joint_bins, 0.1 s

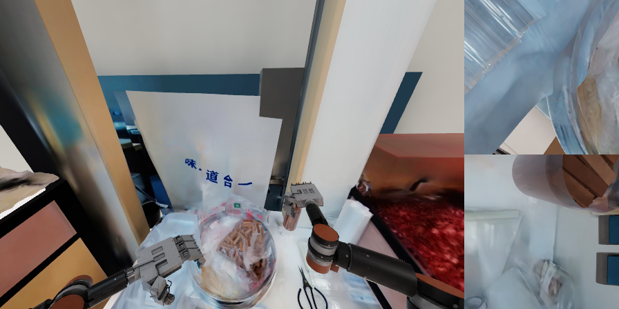R joints 146 -84 13 71 -29 -73 -103, 661 -304 267, -5 -16 -99, -74 67 -7, 51, tips -99 -57 141, -113 -131 143, -79 -137 136, -51 -150 132. L joints -97 -50 -48 113 -70 -10 -137, 403 196 187, 4 8 -100, 93 -37 0, 100, tips -103 48 144, -133 168 143, -102 181 142, -73 195 139. Torso joints 470. Base. Camera 116 -1 834, 90 1 -44, 0 -100 -1

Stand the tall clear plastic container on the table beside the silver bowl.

126 128 126 124 126 131 132 91 128 128 128 128 128 128 128 128 128 128 128 128 128 126 128 126 129 128 128 176 128 128 128 128 128 128 128 128 128 128 128 128 131 128 128 128
